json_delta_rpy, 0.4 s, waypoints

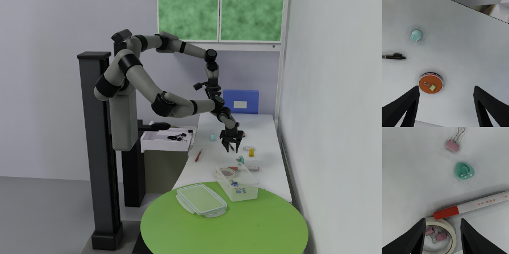R 507 -56 82, 8 16 -98, 98 -17 5, 38. L 395 370 196, 1 0 -100, -33 94 0, 60. Camera 472 -1758 815, -9 94 -34, 100 9 0

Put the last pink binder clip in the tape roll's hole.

{"right": {"position": {"x": 27.4, "y": 78.2, "z": -22.9}, "rotation": {"roll": 0.3, "pitch": -1.7, "yaw": -24.5}, "grip": 0.44}, "left": {"position": {"x": 0.1, "y": -0.1, "z": 0.0}, "rotation": {"roll": 0.0, "pitch": -0.1, "yaw": 0.0}, "grip": 0.67}}
